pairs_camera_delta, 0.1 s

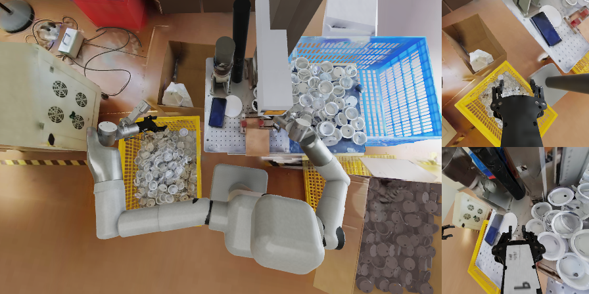R 186 -216 870, -50 -60 63, 85 -20 49, 27. L -306 -122 875, 50 -30 81, 74 63 -22, 69. Camera 947, 0 -13 -99

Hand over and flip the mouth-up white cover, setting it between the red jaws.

R: position x=-12 y=+9 z=+19 rotation rx=-1.5 ry=+7.3 rz=-1.5 grip=-1 | L: position x=+0 y=+0 z=+0 grip=+1
